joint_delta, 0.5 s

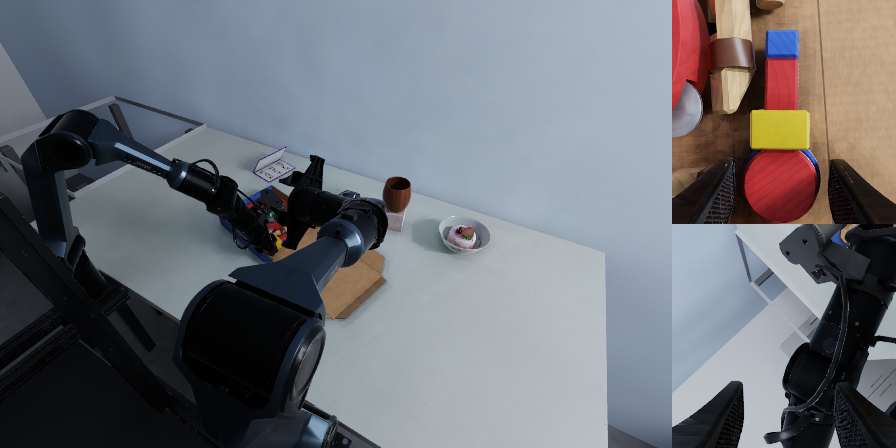R joints 6 78 -48 80 61 25, 269 -81 269, 27 90 -34, -70 -6 -71, 45. L joints -47 112 -64 22 31 -44, 323 44 28, 37 -6 -93, -31 -95 -7, 47. Camera -109 -429 657, 63 39 -67, 52 -85 0

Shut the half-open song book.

R500500500500500500501 L525458426436598591499
